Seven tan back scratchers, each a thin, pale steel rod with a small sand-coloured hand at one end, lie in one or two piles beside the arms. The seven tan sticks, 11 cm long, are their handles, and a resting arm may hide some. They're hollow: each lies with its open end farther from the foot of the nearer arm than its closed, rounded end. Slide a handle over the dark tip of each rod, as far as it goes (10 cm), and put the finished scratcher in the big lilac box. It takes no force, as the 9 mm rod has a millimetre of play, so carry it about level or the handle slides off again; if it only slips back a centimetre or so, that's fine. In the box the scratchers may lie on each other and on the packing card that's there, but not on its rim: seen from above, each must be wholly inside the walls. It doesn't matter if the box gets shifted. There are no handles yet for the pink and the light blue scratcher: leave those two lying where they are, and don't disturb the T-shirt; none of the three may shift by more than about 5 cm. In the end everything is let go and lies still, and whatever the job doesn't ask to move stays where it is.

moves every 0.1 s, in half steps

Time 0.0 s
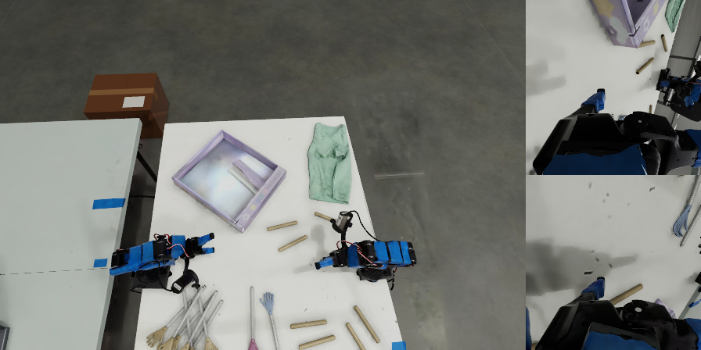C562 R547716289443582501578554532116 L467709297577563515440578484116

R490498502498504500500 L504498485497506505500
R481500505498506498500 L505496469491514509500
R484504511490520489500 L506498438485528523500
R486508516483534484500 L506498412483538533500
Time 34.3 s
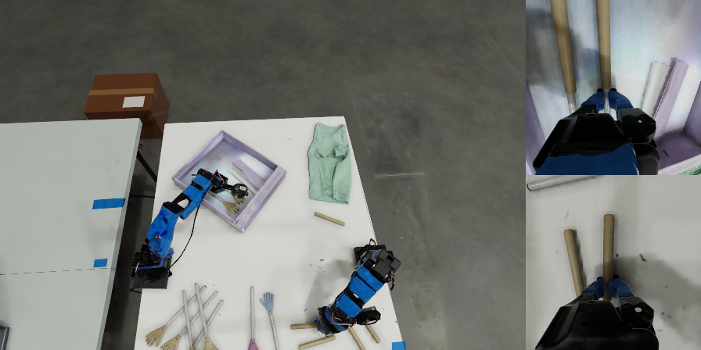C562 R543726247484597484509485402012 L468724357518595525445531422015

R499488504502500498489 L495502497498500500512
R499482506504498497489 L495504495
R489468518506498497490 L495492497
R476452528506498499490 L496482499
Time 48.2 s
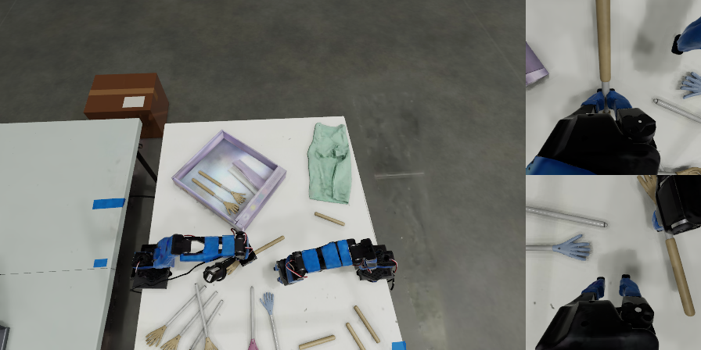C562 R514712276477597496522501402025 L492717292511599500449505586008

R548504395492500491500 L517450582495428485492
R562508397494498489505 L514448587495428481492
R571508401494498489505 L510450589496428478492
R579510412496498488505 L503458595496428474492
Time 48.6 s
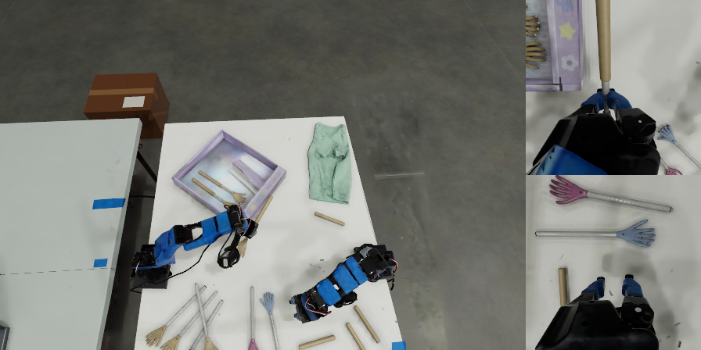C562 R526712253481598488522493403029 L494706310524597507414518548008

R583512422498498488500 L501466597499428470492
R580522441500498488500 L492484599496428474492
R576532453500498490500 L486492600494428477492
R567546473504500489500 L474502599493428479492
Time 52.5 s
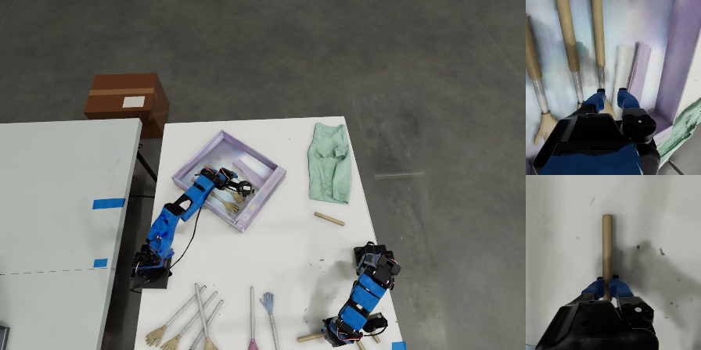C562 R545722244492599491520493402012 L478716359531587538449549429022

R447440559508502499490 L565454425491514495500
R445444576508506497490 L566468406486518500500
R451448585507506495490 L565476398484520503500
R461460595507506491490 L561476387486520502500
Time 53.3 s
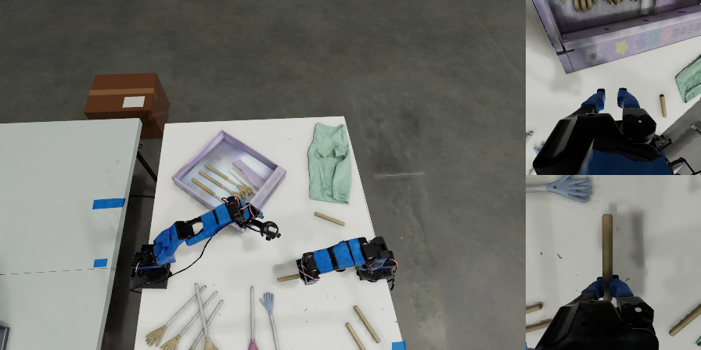C562 R533709283509600502516500401012 L499706316535593512433533433022

R512498589495510483490 L508506361486522516500
R510496561494506491490 L496502365490522514500
R506498539495504495490 L487500366492522513500
R503506518 L473500373492520515500
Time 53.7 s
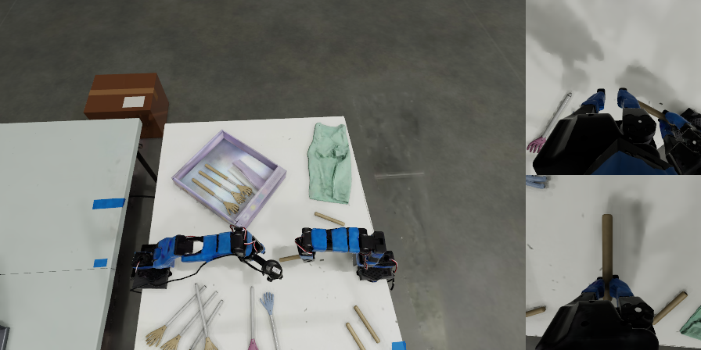C562 R534709294515599499512497401012 L499705289528596501423522440022

R497514507 L464504376495520517500
R494516501 L453502382497520517500
R494512501 L443502388498520514500
R496506501 L434502395500520514500
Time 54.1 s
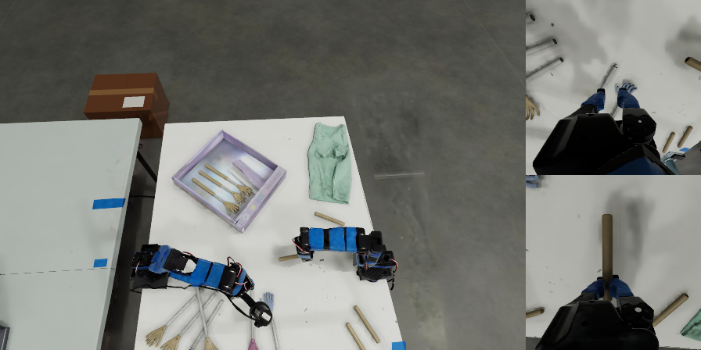C562 R534711295517599499512497401012 L489705265518598495415513448022

R498504498 L429502402502520512500
L425502413504520512500
L420504420504520510500
L423522437508518513500
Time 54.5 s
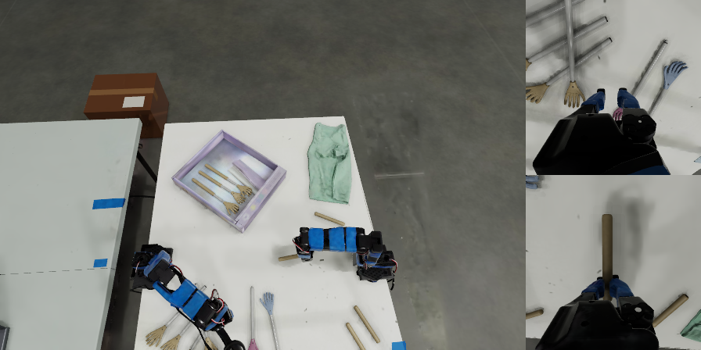C562 R534711295516599499512497401012 L475706248510599495409507458022

L430538453513516516500
L446548468510512511500
L462550476505510503500
L472544490507506505500
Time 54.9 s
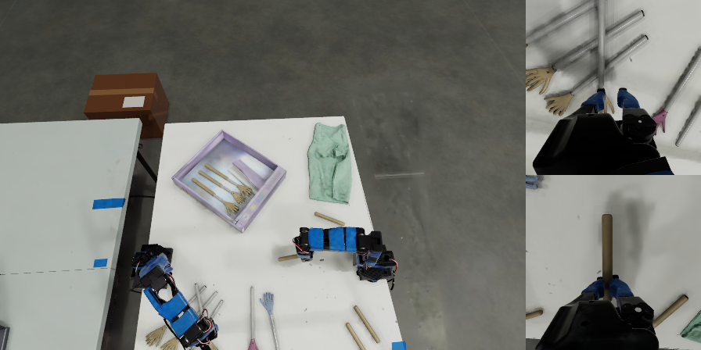C562 R534711295516599499512497401012 L465715242504600499407503464022

L479534495507506505500
L488520500505504505500
L492510501505502503500
L494506501
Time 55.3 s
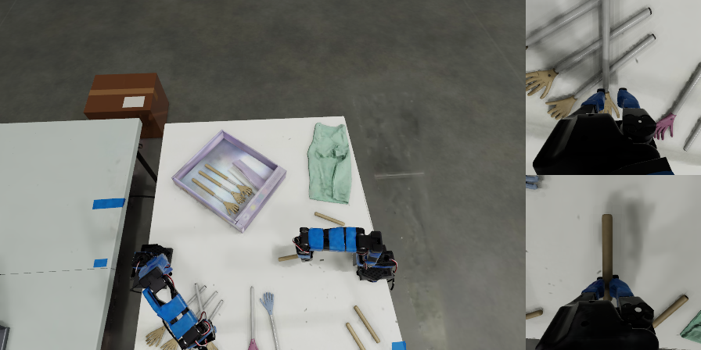C562 R534711295516599499512497401012 L464717241503600500406503465022

L494506501
L496504501
L494504499
L496504499
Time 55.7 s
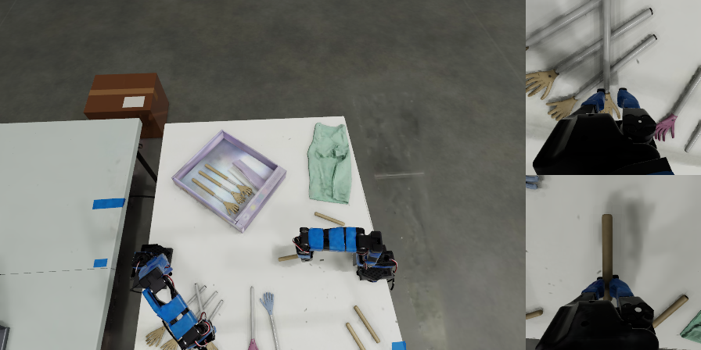C562 R534711295516599499512497401012 L464718241502600501406503465022

hold
hold
hold
hold
L498512500
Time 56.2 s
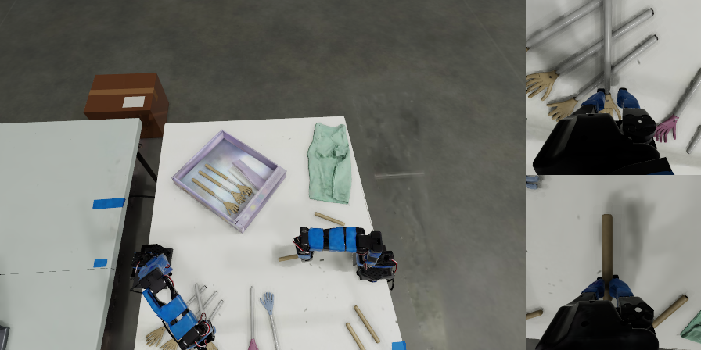C562 R534711295516599499512497401012 L464718241502600501406503466022

L496526501
L496530503
L497526505
L497520505
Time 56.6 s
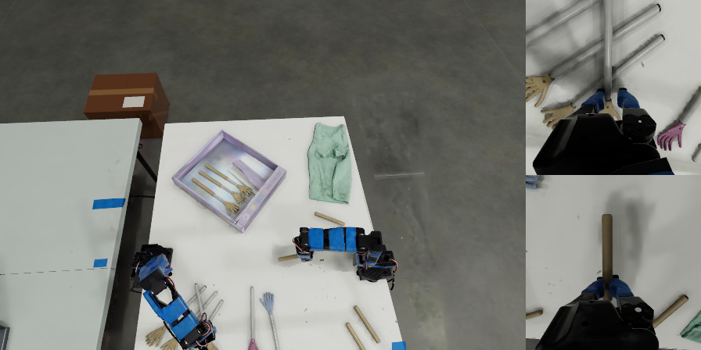C562 R534711295516599499512497401012 L463723241502600501406503466022

L495516505
L498506502500502500500
L500496500498502498500
L502496500498500498477
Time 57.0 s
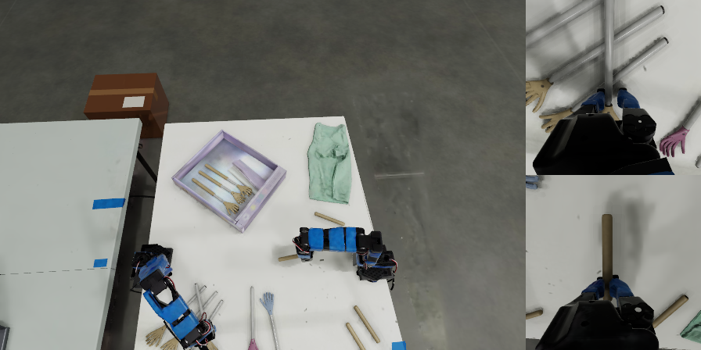C562 R534711295516599499512497401012 L463725242502600501406502466017

L500498500498500498477
L500498500498502498488
L500498500500502500492
L500498500500500500492
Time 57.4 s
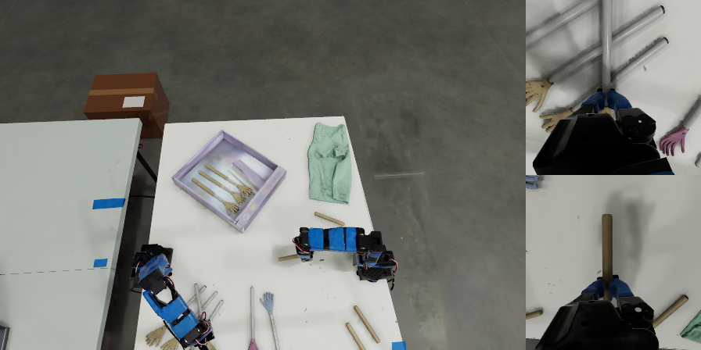C562 R534711295516599499512497401012 L463725242503600500406503466009

L500498500500500500492
hold
L502498500502500502492
L506486501502502502492
L511476502498502498492
L516466510498514498492
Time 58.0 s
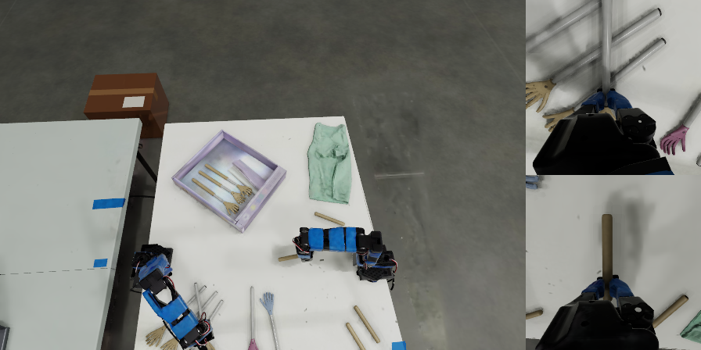C562 R534711295516599499512497401012 L463723242501600502405502470009

L522460521500528500492
L533468541500550502492
L538478559501568506492
L538488573501574508492
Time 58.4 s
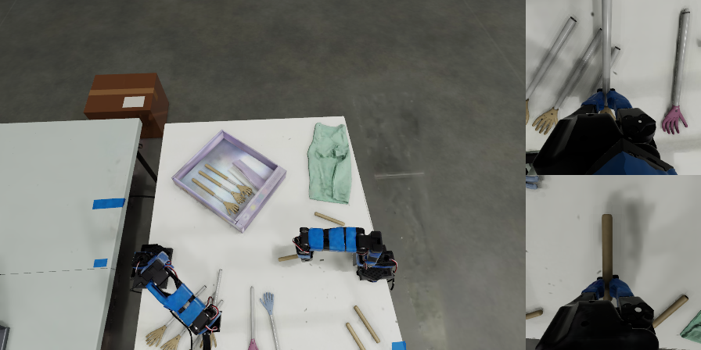C562 R534711295516599499512497401012 L469717250501600502401501516009

L535498577501580508492
L529498578499580508492
L525498579497580509492
L521502578495576507492
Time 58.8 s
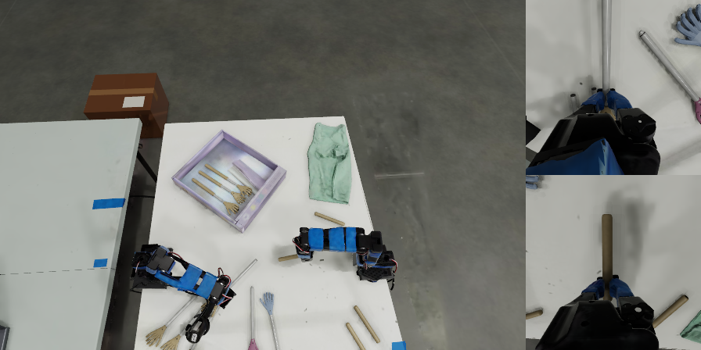C562 R534711295516599499512497401012 L475717266496600502432496573009

L518506574495572505492
L509514565495562507492
L503522558493554509492
L498518541495536509492
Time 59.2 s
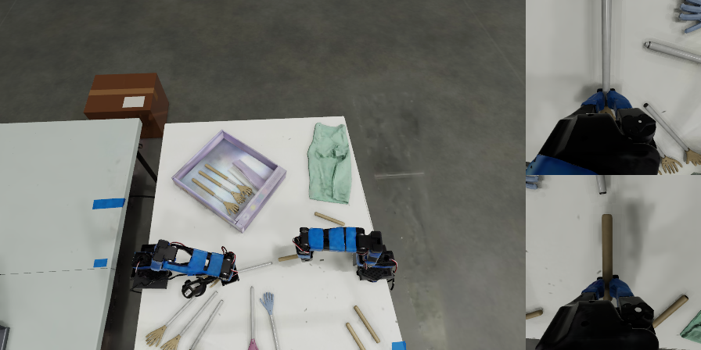C562 R534711295516599499512497401012 L476719278492600501473497596009

L498512527497518507492
L508498513497510496492
L517488505498500486492
L511490502498498490492
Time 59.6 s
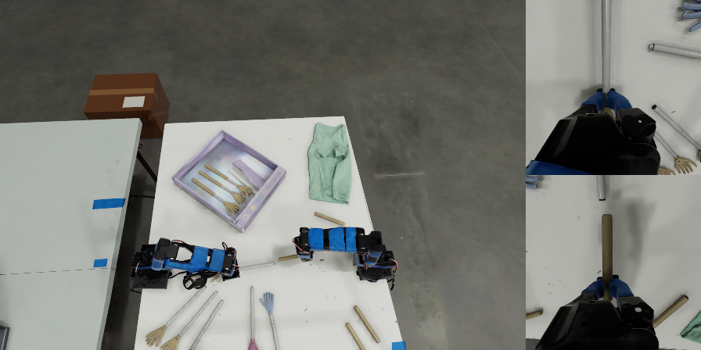C562 R534711295516599499512497401012 L477720280495600501480498598009

L505494503
L501498504
L503498504
L501498504
L501498504
hold
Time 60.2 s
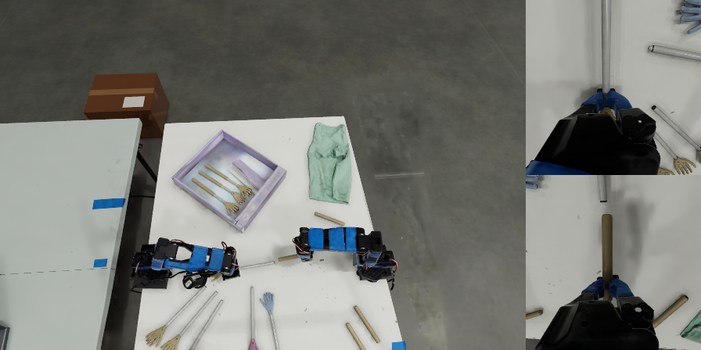C562 R534711295516599499512497401012 L478719281496600500479499598009

hold
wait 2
R492508501499494506490
R486520502498486511490
R488516500499488508490
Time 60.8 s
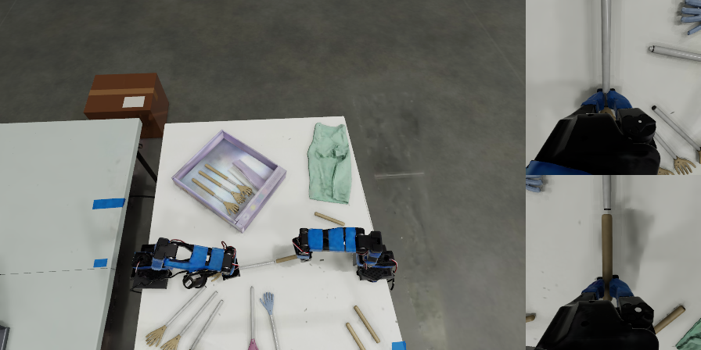C562 R532714295511599499518497402012 L478719281496600500479499598009

R490508502499494506490
R488504502501496506490
R490506502501496506490
R492508501
